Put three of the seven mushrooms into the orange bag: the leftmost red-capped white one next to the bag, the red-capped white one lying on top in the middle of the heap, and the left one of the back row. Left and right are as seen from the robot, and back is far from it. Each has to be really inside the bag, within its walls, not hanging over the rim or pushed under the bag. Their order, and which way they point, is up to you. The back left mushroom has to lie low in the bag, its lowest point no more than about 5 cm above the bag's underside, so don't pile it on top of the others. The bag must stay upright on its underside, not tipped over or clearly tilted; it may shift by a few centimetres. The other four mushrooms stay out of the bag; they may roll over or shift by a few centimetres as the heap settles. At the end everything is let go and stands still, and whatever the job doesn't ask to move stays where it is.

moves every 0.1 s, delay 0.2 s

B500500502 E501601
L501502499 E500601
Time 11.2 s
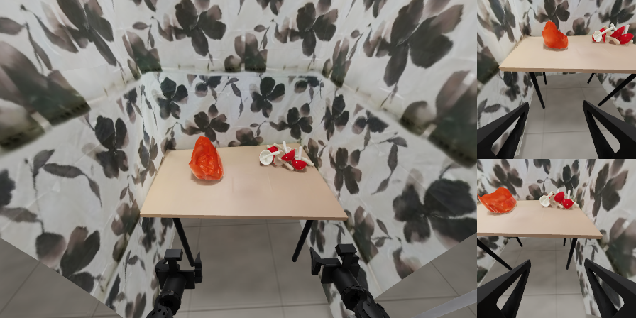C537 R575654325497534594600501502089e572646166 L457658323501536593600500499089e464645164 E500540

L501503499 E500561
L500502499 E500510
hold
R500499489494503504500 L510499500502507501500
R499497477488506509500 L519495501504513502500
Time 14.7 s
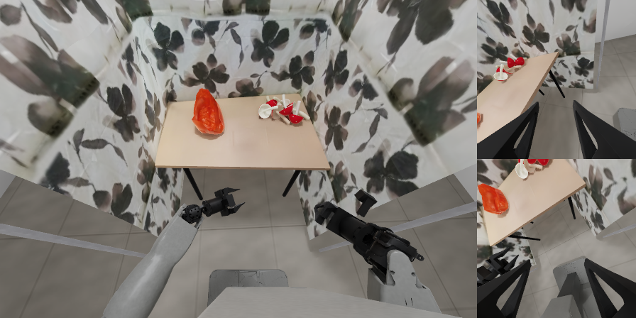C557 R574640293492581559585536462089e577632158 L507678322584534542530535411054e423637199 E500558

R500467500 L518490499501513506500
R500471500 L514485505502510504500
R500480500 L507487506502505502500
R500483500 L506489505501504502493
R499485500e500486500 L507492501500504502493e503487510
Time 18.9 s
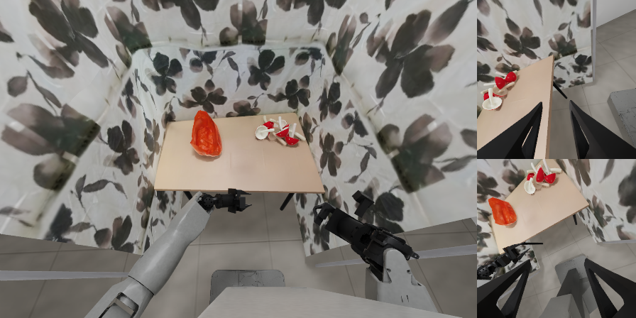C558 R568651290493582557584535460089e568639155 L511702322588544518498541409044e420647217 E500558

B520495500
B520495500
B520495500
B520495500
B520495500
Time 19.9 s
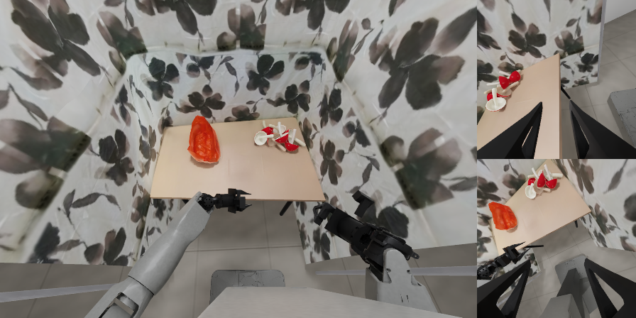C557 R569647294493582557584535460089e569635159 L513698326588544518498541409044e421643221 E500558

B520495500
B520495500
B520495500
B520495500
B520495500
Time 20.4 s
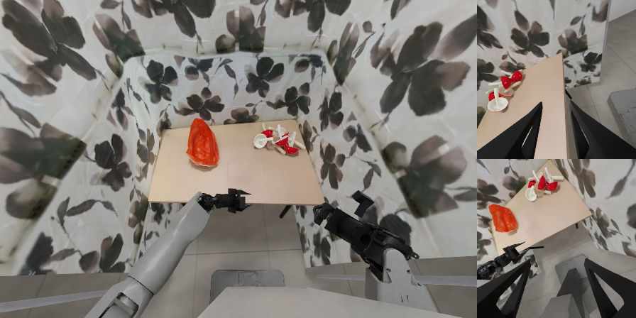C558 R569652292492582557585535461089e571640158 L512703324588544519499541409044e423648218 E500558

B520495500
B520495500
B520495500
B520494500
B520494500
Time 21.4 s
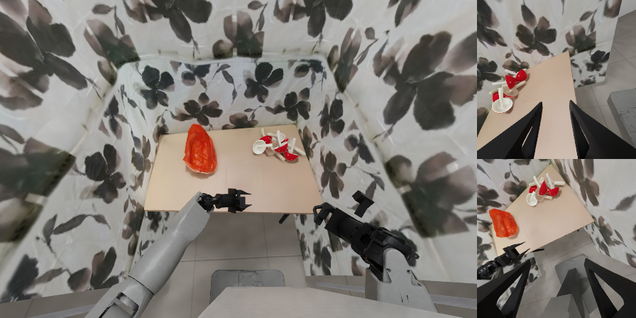C558 R570647289493582557585535460089e571635155 L514698322588544518498541409044e423643216 E500558

B520495500
B520495500
B519495500
B519495500
B519495500
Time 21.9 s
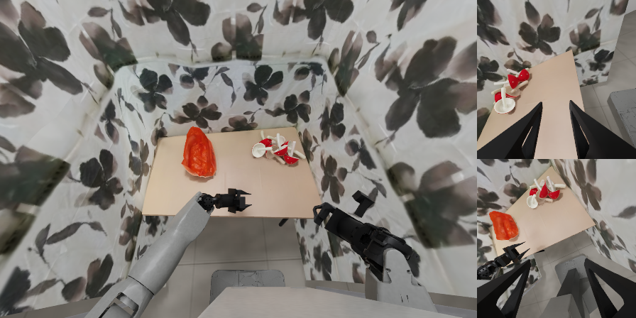C558 R572650289493582557585535460089e573638155 L516701321588544519499541409044e425646216 E500558

B520495500
B520495500
B520495500
B520495500
B520495500
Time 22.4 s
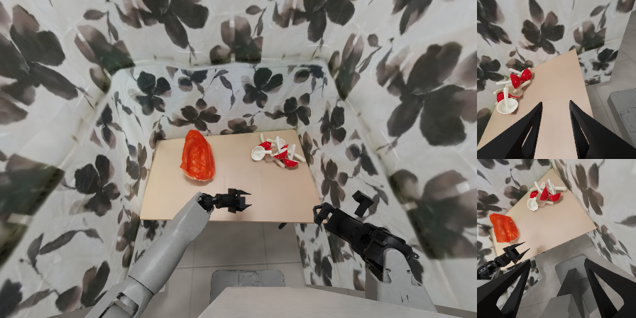C557 R572648293491582557586535462089e576636159 L515699324587544520500541409044e427644217 E500558

B520495500
B520495500
B520495500
B520495500
B520494500
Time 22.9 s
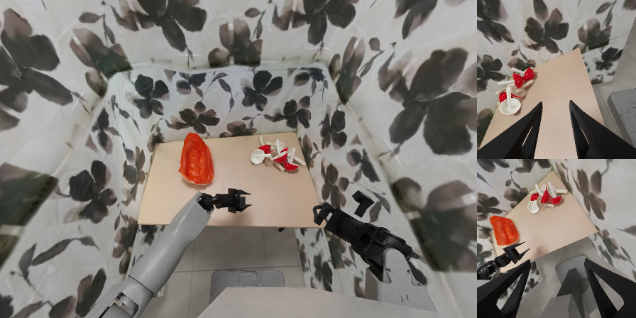C557 R573647293492582557585535461089e575635158 L516698324588544519499541409044e426643218 E500558

B520494500
B520494500
B520495500
B520495500
B520495500
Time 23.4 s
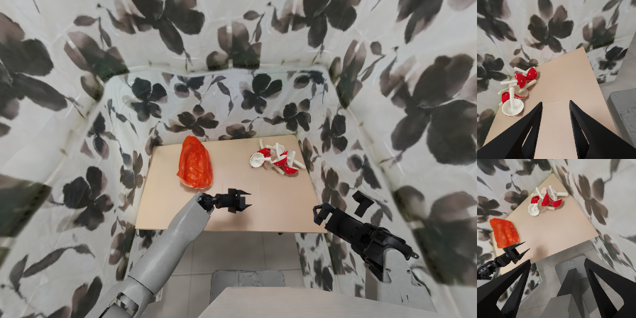C558 R570651292492582557585535461089e573639158 L514702324587544519499541409044e424647217 E500558

B520495500
B520495500
B519495500
B519495500
B519495500
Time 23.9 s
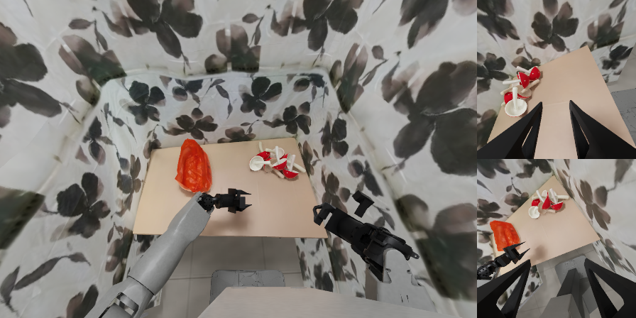C558 R571648291492582557585535461089e573637157 L515700323588544519499541409044e425644217 E500558

B520495500
B520495500
B520495500
B520495500
B520495500
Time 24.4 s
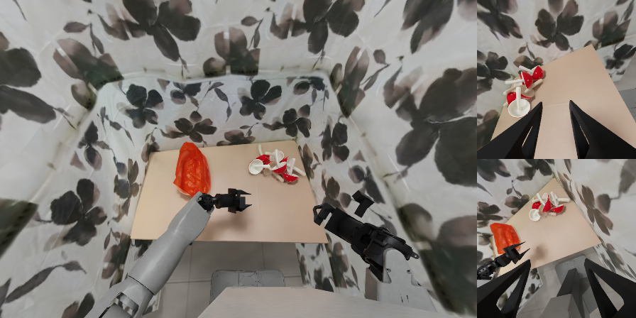C558 R570650289492582557585535462089e574638155 L514701320587544520500541409044e425646213 E500558

B520495500
B520495500
B520495500
B520495500
B520494500
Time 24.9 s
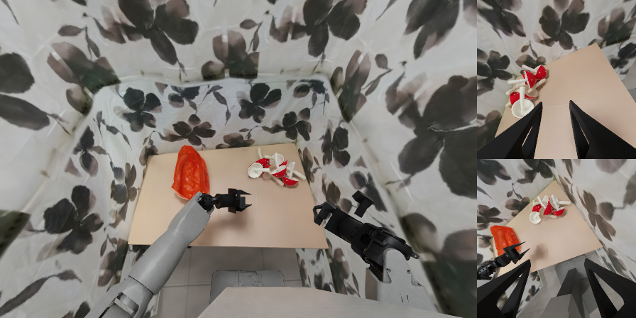C558 R570648292492582557585535461089e572636157 L513699324588544519499541409044e423644217 E500558

B520494500
B520494500
B520495500
B520495500
B520495500
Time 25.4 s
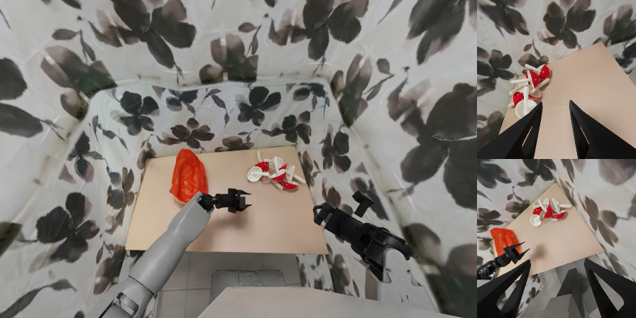C558 R570651291492582557585535461089e572640156 L513703322588544519499541409044e423647216 E500558

B519495500
B519495500
B519495500
B520495500
B520495500
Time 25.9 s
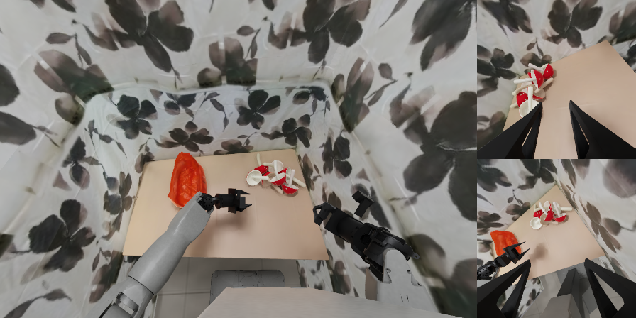C558 R572650290492582557585535461089e575638155 L516701321587544520499541409044e426646215 E500558

B520495500
B520495500
B520495500
B520495500
B520495500
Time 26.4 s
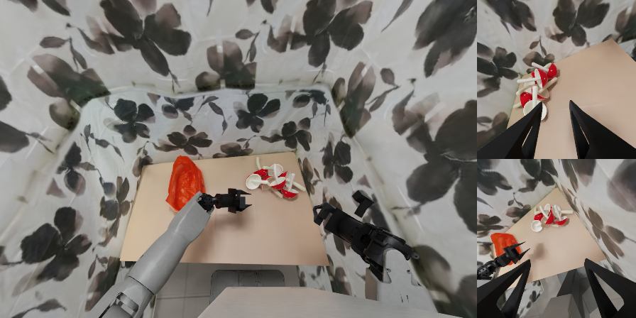C558 R568655290491582557586535462089e572643156 L511706321587544520500541409044e422650214 E500558

B520495500
B520495500
B520495500
B520495500
B520494500
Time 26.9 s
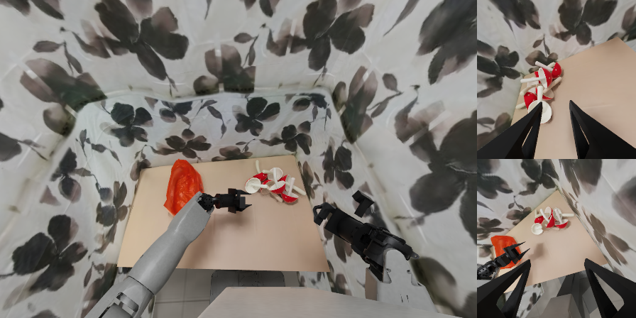C558 R570650292492582557585535461089e571638158 L513701324588544519499541409044e423646218 E500558

B520494500
B520494500
B520495500
B520495500
B519495500
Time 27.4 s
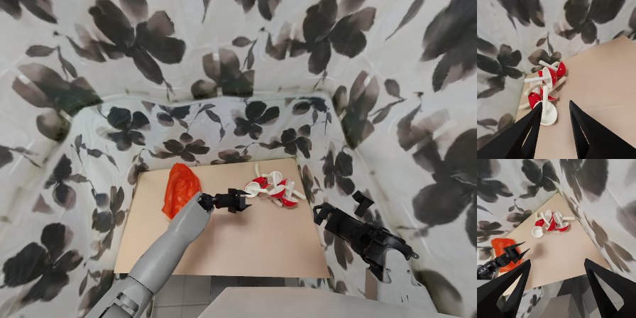C557 R569648290492582557585535462089e573636156 L512699322587544520500541409044e424644214 E500558

B519495500
B519495500
B520495500
B520495500
B520495500
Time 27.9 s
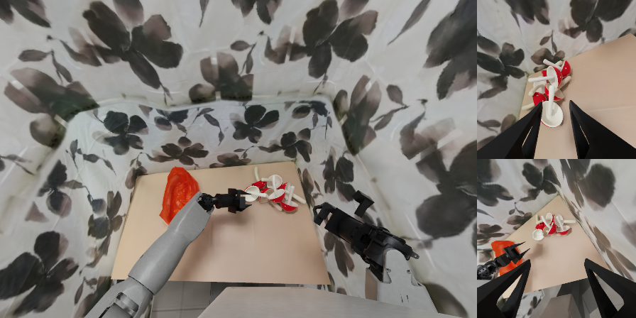C558 R570650291492582557585535461089e572638157 L513701323587544520499541409044e423646216 E500558

B520495500
B520495500
B515496500
B510497500
B506497500
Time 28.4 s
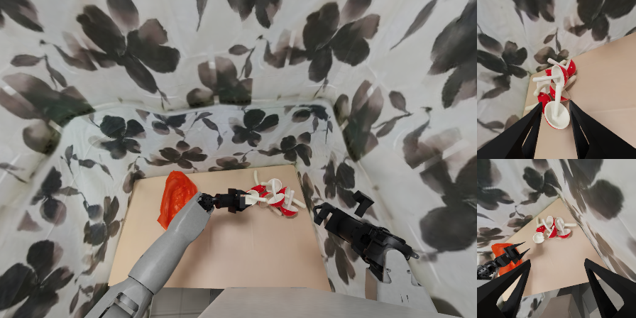C558 R570649292492582557585535461089e572637157 L513700323587544520499541409044e423645217 E500558

hold
hold
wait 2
L503514503
L505529506
L509537508
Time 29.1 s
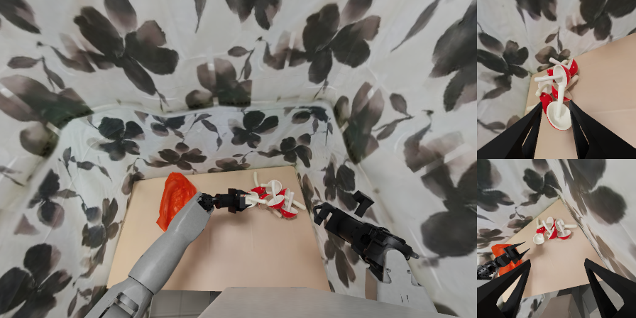C558 R571650290493582557585535460089e572638156 L515701322588544518498542409044e425646218 E500558

L514534508
L511519507
L514513508
L516511507
L516512508500501500500
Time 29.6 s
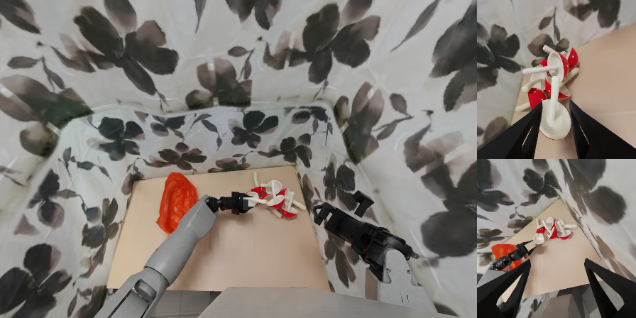C558 R571650290493582557585535460089e572638156 L519717325588544518498541409044e433648223 E500558

L515508504
L513505504
L510504504
L510503503
L510502502
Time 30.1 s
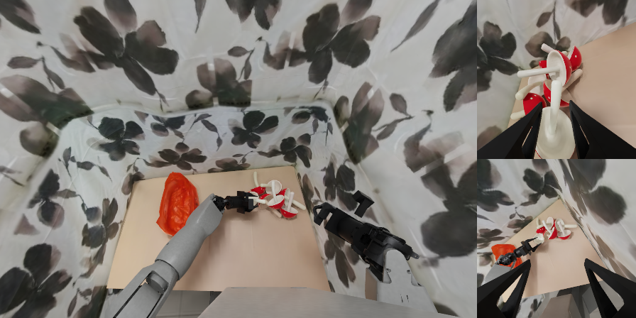C558 R571650290493582557585535460089e572638156 L525721327588544518498541409044e439649227 E500558

L509501502
L508502502
L507503502
L506502502
L505500501500500500460
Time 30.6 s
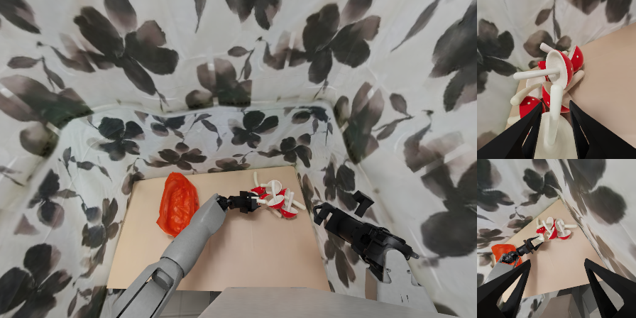C558 R571650290493582557585535460089e572638156 L528723328588544518498541409044e442649229 E500558

L502498501500500500460
L501499501500500500470
L500501499500500501485
L500500500500500501485
L500500500500500500485
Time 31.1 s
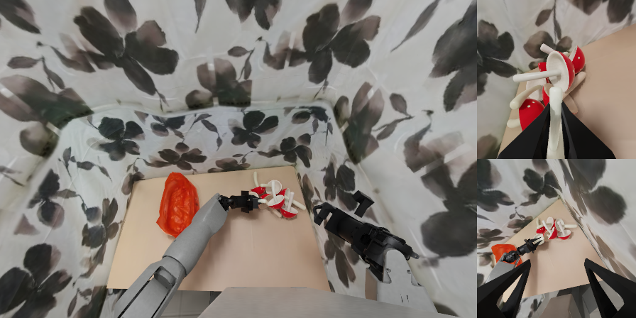C558 R571650290493582557585535460089e572638156 L530723328588544518498541409016e443649230 E500558

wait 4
L495493499
L490486498
L483480497
L475476498
L471474499
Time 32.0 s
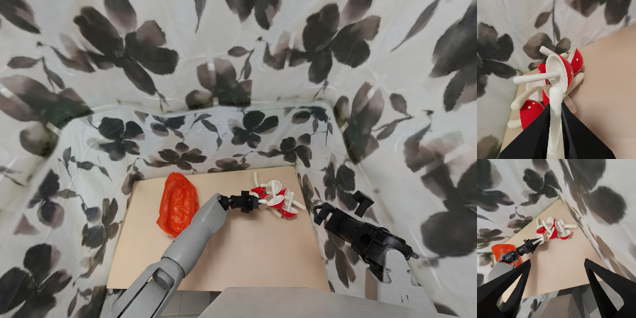C558 R571650290493582557585535460089e572638156 L529721327588544517497541409016e441649228 E500558

L471471498
L476473498
L480475498
L485479498
L488481498
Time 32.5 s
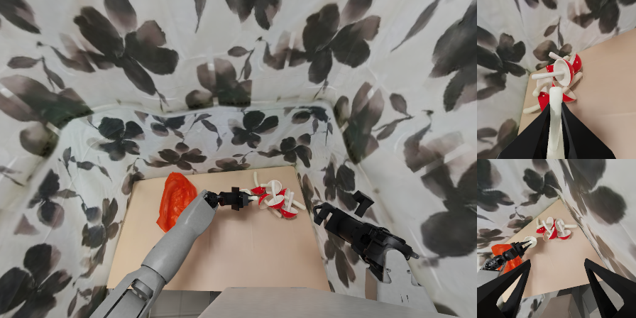C558 R571650290493582557585535460089e572638156 L517708327588544517497541409016e430647223 E500558

L492489499
L495495500
L498498500
hold
hold
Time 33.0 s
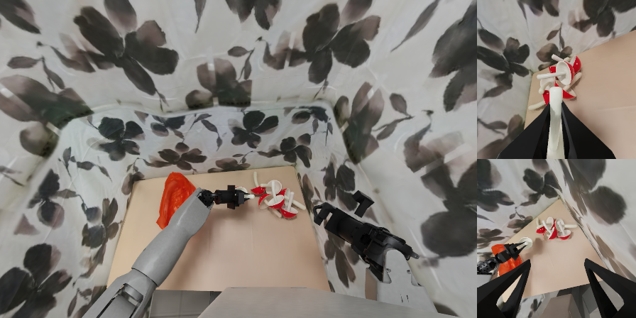C558 R571650290493582557585535460089e572638156 L514703327588545517497542409016e425646221 E500558

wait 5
L487489502500502502490
L474479504499503503490
L463477509500502504490
L459483512500501504490
L462486509500503504490
L478491505500502503490
